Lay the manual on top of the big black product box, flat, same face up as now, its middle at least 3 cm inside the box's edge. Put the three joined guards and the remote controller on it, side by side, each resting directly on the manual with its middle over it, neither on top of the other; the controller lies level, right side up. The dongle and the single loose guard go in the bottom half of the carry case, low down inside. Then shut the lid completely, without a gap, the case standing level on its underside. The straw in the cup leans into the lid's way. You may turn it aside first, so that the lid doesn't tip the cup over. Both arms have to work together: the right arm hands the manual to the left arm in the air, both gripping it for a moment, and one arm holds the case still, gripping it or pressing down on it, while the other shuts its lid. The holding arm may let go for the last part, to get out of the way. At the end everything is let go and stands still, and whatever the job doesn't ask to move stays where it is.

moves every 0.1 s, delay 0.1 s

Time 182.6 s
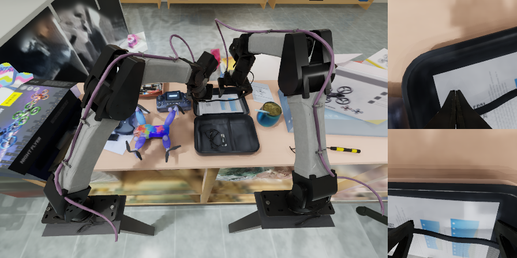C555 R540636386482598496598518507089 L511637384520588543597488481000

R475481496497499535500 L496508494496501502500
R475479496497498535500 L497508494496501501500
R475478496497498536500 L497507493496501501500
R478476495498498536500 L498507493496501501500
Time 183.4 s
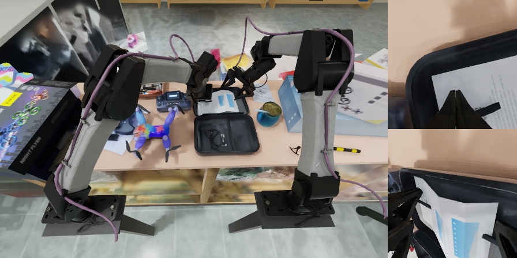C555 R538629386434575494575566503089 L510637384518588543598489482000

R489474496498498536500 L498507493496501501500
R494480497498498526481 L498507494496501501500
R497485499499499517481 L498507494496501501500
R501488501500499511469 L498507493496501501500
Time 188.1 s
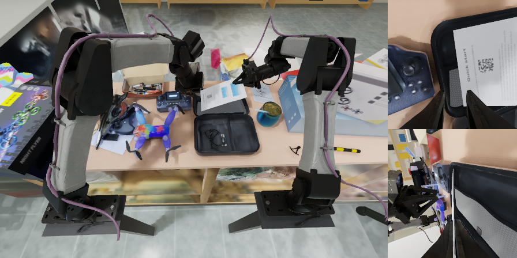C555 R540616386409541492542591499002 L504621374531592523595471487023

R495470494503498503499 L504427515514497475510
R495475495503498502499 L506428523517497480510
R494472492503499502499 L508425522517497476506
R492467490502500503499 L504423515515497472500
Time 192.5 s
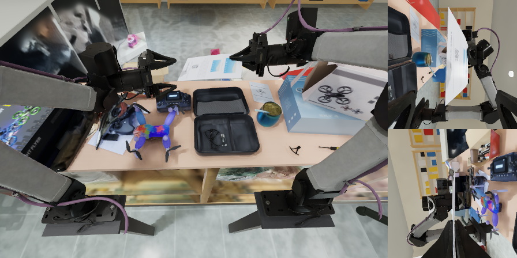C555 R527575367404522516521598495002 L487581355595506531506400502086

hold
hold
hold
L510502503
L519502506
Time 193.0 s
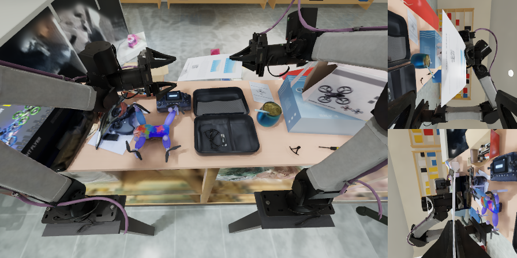C555 R527575367404522516521598494002 L487580355595505531506400500086

L524503508
L520509505
L516513505496500501500
L514513505496500501500
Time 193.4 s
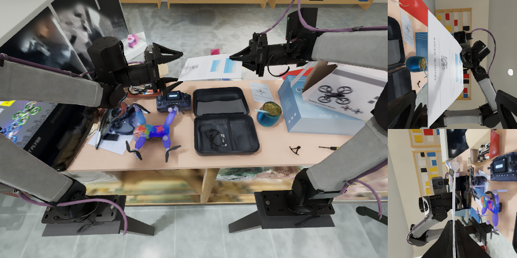C555 R527575367404522516521598494002 L492578357595504531505400498086

L515511505497500501500
L515511503497500501500
L514511503
L513511504497500501500
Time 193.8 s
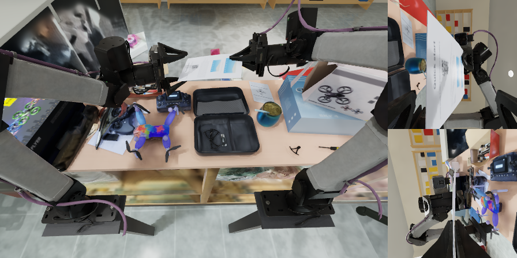C555 R527575367404522516521598494002 L495579359595504532505400498086

L513511504497501501500
L512512503497501501500
L510512501497501501500
L507512500497501502500
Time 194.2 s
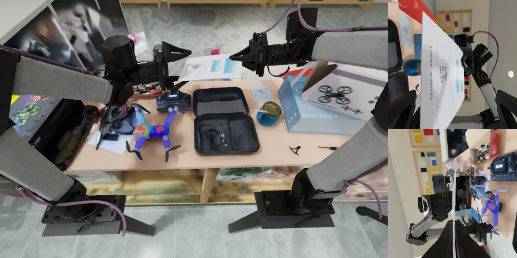C555 R527575367404522516521598494002 L498578360595504532505400498086

L505511499497501502460
L505511500497501501460
L505512499497501502460
L505512499497501502460
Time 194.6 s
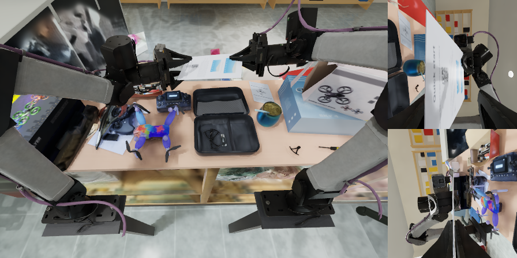C555 R527575367404522516521598494002 L498578360595504532505400498043

L504511499497501501461
L503509499498501501481
L501506500
L500503499
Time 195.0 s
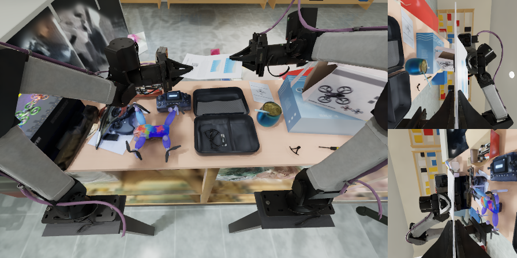C555 R527575367404522516521598494002 L499581360595505532506400500001

L500502499
L500502499
L500502499
L500502499
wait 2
R500500499500500500539
R500500499500500500539
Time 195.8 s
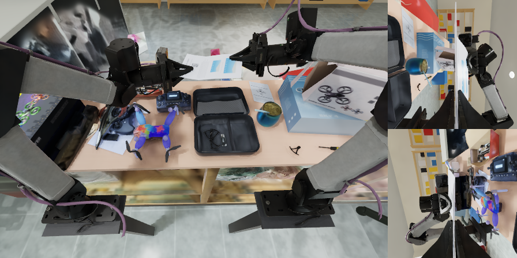C555 R527576367404522516521598494008 L499581360595506531506400501001

R500500499500500500526
hold
hold
hold
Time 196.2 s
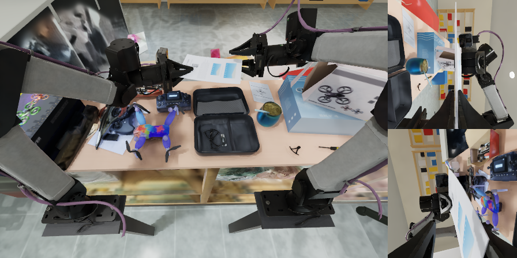C555 R527576367404522516521598494040 L499581360595506531506400501001

hold
R515496498
R529493495
R528491496
R534489494503501498500 L491496499
R535492488502501497500 L482493499
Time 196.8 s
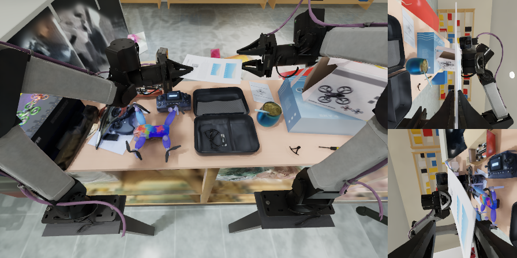C555 R534575366404522517521597492040 L499581360595506531506400501001

R535494486500501496500 L478490498
R532499483499504493500 L467483497501498500499
R525503479497506489500 L461478494503498500499
R518506478496507487500 L463479492502498500499
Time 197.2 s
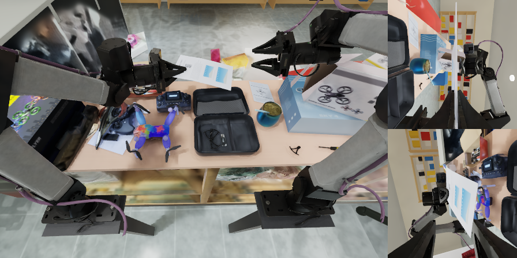C555 R544573363405526520524597491040 L492581360594507534507400503001

R518505477497509484500 L462483491502494500499
R520506477497510482500 L461489489500490501499
R522509480496511482500 L460492489499487502499
R523511481495512482500 L457489491500484502499
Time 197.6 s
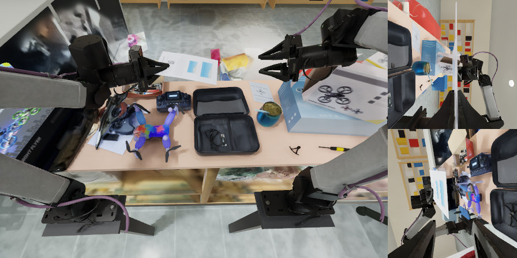C555 R548574356411538525536593488040 L480577357591508541507400503001

R523513481494513482500 L455490494500483502499
R523513481493513482500 L455494495499482502499
R524512481493513482496 L455496495498482502499
R525512481493514481500 L455497494498481503499
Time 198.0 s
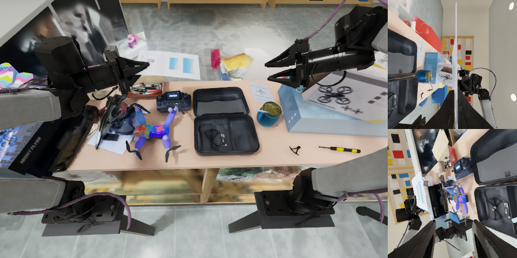C555 R553576351420551532548586482039 L466574354583508555508400504001

R525513481493513482500 L456497494498482503499
R526514480493514482500 L455498494498481503499
R527514480493514482500 L454500493497481502499
R527515481493514482500 L456502493496482502499
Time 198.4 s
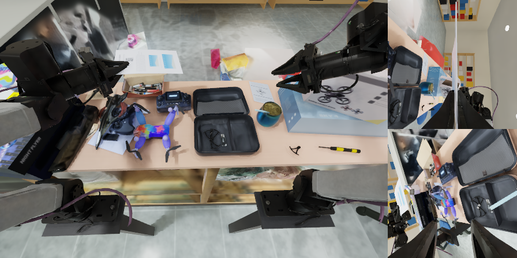C555 R557577346431562537557578475037 L454572352572510568509401505001

R527514482493514482500 L455502491496482502499
R528515482493515481500 L455503490496482502499
R528515483493515482500 L457504489497483502499
R529516483493515482500 L458506488497483502499
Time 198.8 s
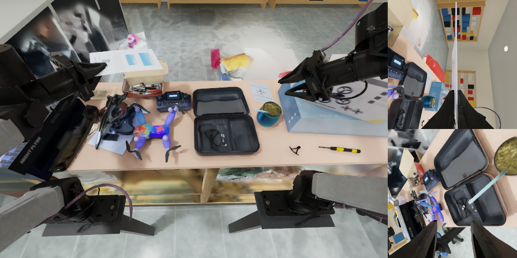C555 R563581341448575542566566464037 L438571349555513582509401509001

R529516484493515481500 L458506487497483502499
R529516485493514482500 L459506486497483502499
R529516486494515481495 L459506485497483502499
R529517486494514481495 L460508484497483502499
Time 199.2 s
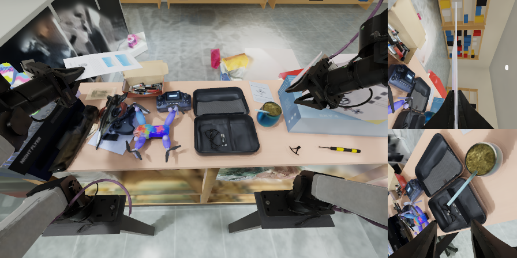C555 R569585336465583543570554454036 L424571345538515591508401513001

R528516487495514481500 L461509484497484502499
R530515490495515481500 L461509483497484502499
R531515491496515480500 L462508482497485502499
R531515493497514481500 L465507482498486502499
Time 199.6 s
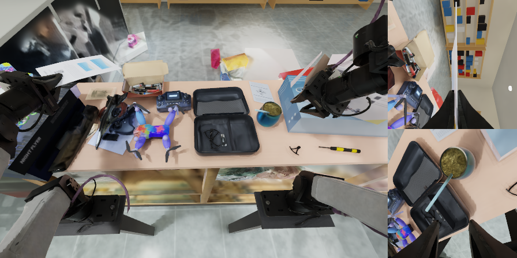C555 R575591332482590540572540444032 L410573340518518597507402517001

R532514494498515480500 L466508482498487502499
R533513495498515479500 L466507482498487502499
R532511496499515480500 L466507483498487502499
R533511495499515479500 L466506483499487502499
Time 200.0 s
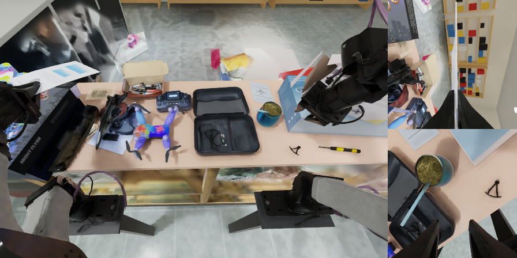C555 R580597329499593536572526435032 L397575334498520598506402520001

R534511495499515479500 L465506483499486502499
R533510495499515479500 L465506484499487502499
R533510496499515479495 L464504484499486503499
R532510496499516478495 L462503484500486504499
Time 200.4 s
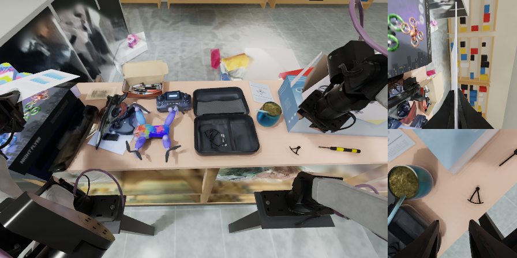C555 R586603327517593532568512428031 L385578329481522596502403523001

R530510496500515479500 L462501485500486505499
R527519497501513483500 L463506485498486507499
R524527498502510487500 L465511485496486508499
R520523501503507490500 L473509487496489508499
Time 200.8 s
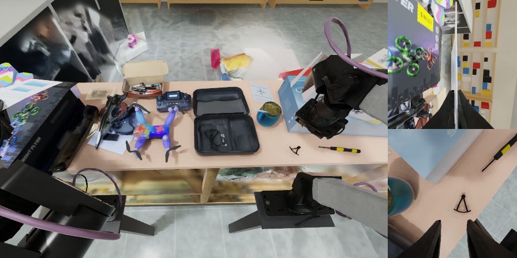C555 R591610325532591526563501422028 L374582324467525591498403526001

R517524504504506492500 L481515489493492507499
R514523508505505492500 L488517492491496508499
R513524506504505493500 L492520493490498507499
R513513506504504493500 L494521493488499506499
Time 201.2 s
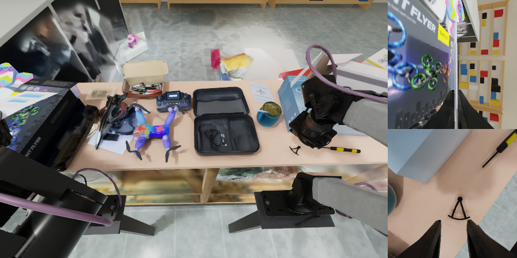C555 R592621324534591524562498421028 L369589321461531586499406534001

R513499508506504494500 L495520494488499505499
R513492508506504494500 L497520494488499504499
R512493505504504494500 L498518495490499503499
R512494502502504494500 L499513496492499502499
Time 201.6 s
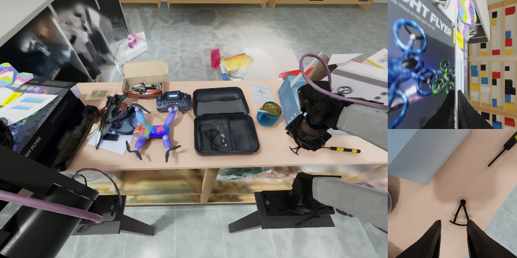C555 R592625325535590527561500421028 L367595320459539582502410544001

R512494500502504494500 L499512497492499502499
R510495500501504495500 L500512497491499501499
R507496500501503496500 L500512497490499501499
R504497500501502497500 L499512497489499501499
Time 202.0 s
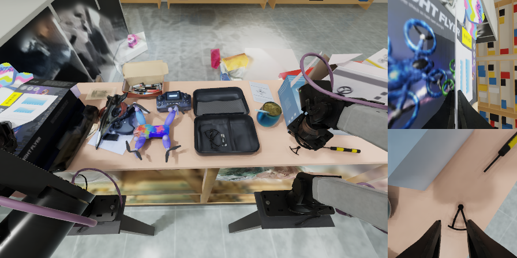C555 R594624325538588527560499420028 L367599320459544579504414550001

R502498500 L499511497489499501499
L498507497491499501499
L498504497494498500499
L499502497496498500499
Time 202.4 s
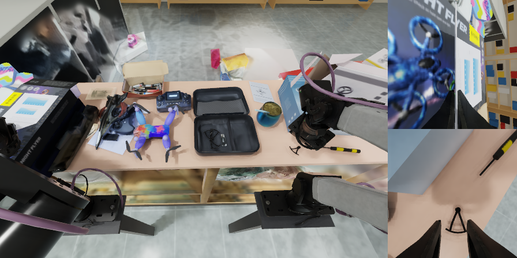C555 R596623325541587527558498419028 L368601320458549576506418556001

L499501497497499499499
L499502497497499499499
L499502497497499498499
L500501498
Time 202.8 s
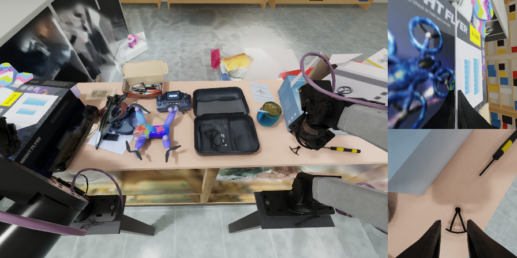C555 R596623325541587527558498418028 L368601320458550576507418557001

L500501498
L500502498
L499502498
L500502498
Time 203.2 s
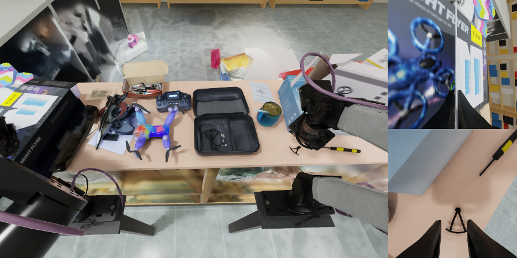C555 R596623325541587527558498418028 L367601319458551575506419559001

hold
hold
hold
hold
L500501500500500500521
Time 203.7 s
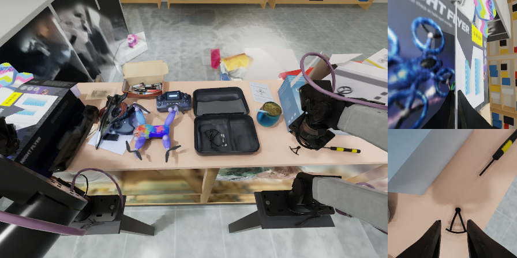C555 R596623325541587527558498418028 L367601319458552575506419559001

L500501500500500500521
L500500501501500500515
L500498502
L500498502
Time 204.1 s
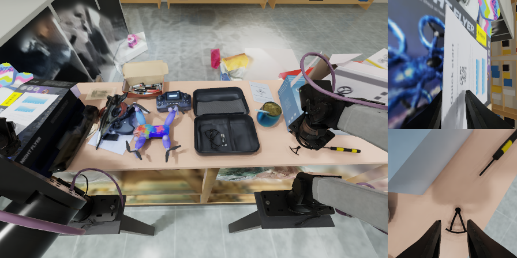C555 R596623325541587527558498418028 L368602319458554573504420560021

L500498502
R502510500 L501497494
R505519500499502501500 L502496486
R508531500499503501500 L504494477
R510536502500504501500 L509492472
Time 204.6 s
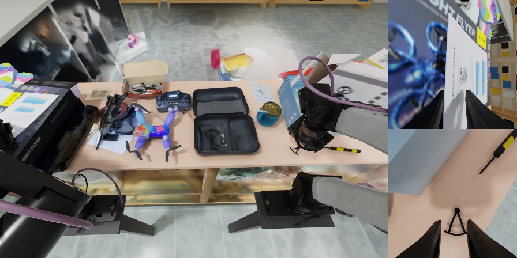C555 R596627324541587526556498417028 L367602316456553572502420560021

R506527505 L515478482501505501500
R503515510504499500500 L519464492501506501500
R502505513505498499500 L520450501502507502500
R501503510503498499500 L516460502502506502500
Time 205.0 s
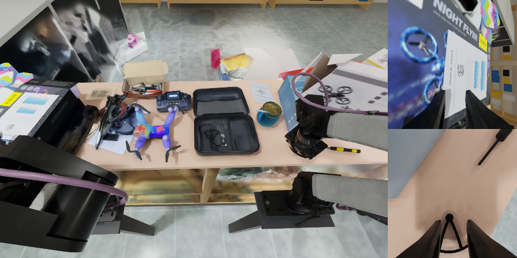C555 R598635323541588523553497415028 L369596308455554571501420561021

R501506505 L524469503500508500500
R501508502 L532473504499510500500
R501508501 L530474504499510501500
R500506500 L537480506498516504500
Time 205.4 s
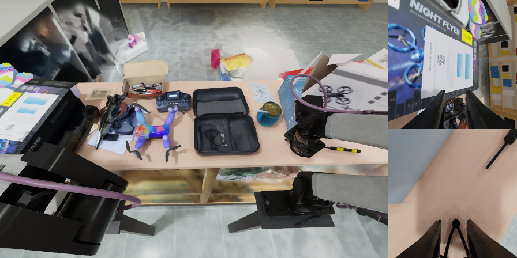C555 R598637325542587525553499415028 L374586309457554573505421561021

R501503501 L543488507496521505500
R501502501 L551493509495525506500
L554495510494527507500
R500502500 L541494507497521507500
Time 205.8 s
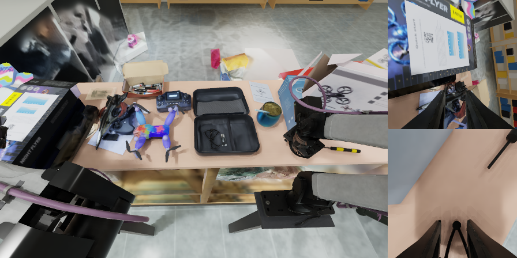C555 R598638325542587526554499416028 L385584311469556577519425563021

L540495505497520507500
L540495505496520507500
L535494505497517507500
L535494504497517508500
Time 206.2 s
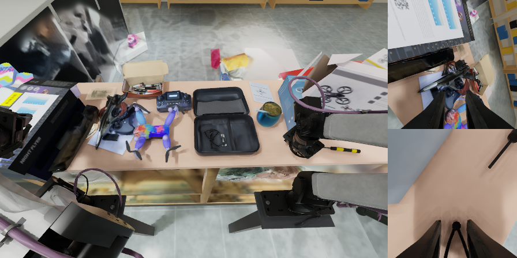C555 R598638325542587525554498416028 L397585313482559579534428561021

L534495502496516508500
L528495502497513507500
L528495501497512506500
L528495502496511507500
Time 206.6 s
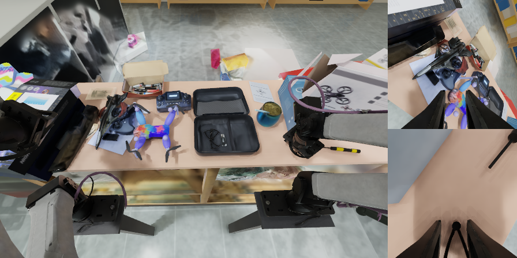C555 R598638325542587525555498416028 L410586315498562578553434553021

L524493502498510506500
L523492503499509507500
L521491505499507507500
L519490505500507506500
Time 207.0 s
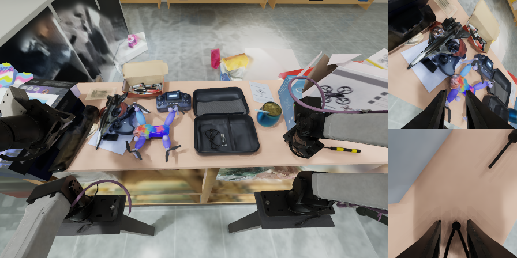C555 R598638325542587525555498416028 L422588315510569572567441546021

R500500500500500500480 L519489509501506505500
R500500500500500500480 L520491512500506506500
R500500500500500500491 L521490511502507505500
L523489512502508504500
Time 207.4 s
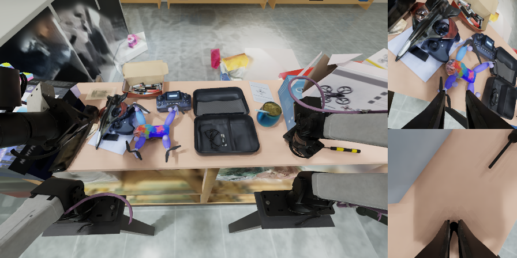C555 R598638325542588525555498416008 L433589315519574564578448536021

L524488513502508504500
L523487512502508503500
L528488513501511503500
L531489513501512503500
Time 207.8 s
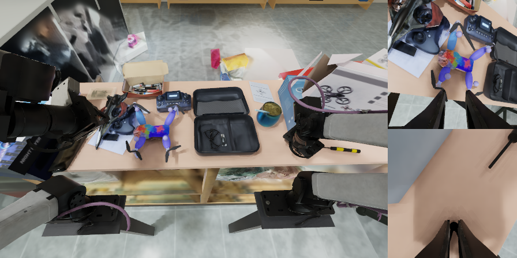C555 R598638325542588525555498416008 L441590316524578558585454527021

L527487512502511501500
L532489512502513501500
L534489512501515502500
L531487509502514501500
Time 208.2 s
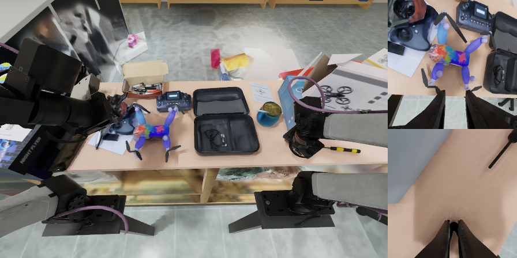C555 R598638325542588525555498416008 L449591319526582551589460519021

L535489511501516501500
L539491509499518501500
L533488508501516500500
L538490507500518500500
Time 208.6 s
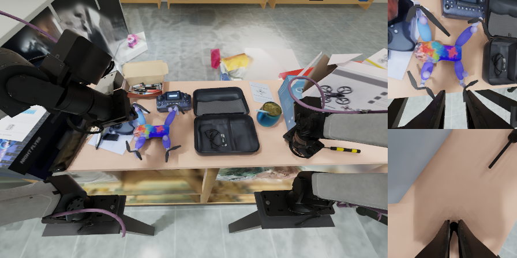C555 R598638325542588525555498416008 L460592322529587540594466505021

L539494506499520501500
L533493505499517500500
L535498505498519500500
L537500504497521501500
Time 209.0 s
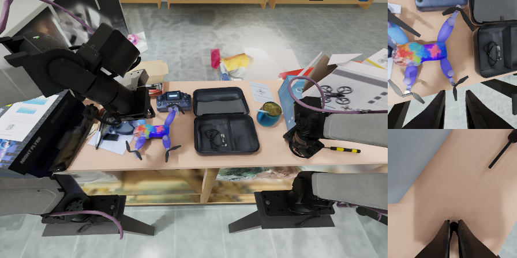C555 R598638325542588525555498416008 L470593323532589532595470491021

L532497504498517500500
L534503503500515502505
L534506502502512503505
L542509505503512505500
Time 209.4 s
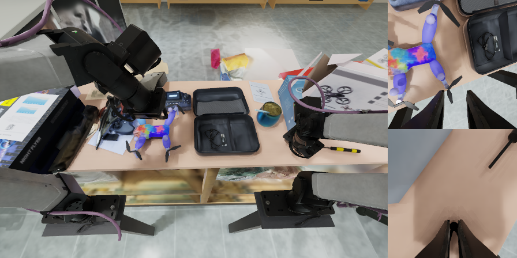C555 R598638325542588525555498416008 L479597324532592522593473476024

L533505508504509503500
L530508511505507504500
L530509511505508505500
L537515513505509506500
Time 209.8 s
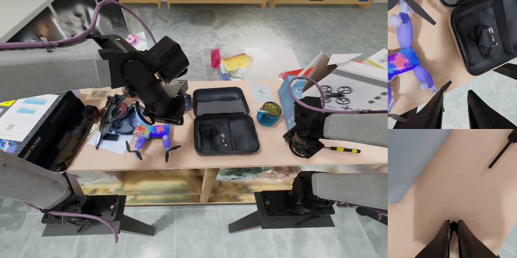C555 R598638325542588525555498416008 L490602325528594518592479467025

L530512509505507505500
L528513509505507505500
L529512510505508505500
L534515512505509506500
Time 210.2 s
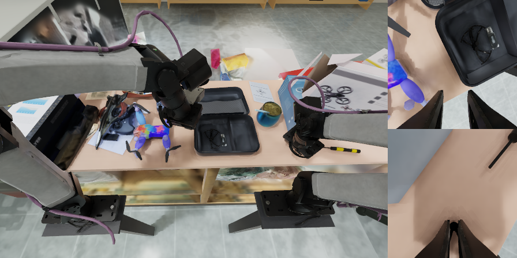C555 R598638325542588525555498416008 L497609326522596517590486460025

L527515509504507505500
L522512508504506505500
L519508507504506504500
L520506508504505503500
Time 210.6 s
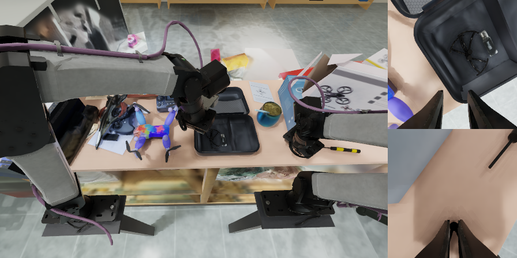C555 R598638325542588525555498416008 L507616328517597517587493452025

L516507505502505504500
L513506505502504504500
L510504504502503503500
L507504502502503503500
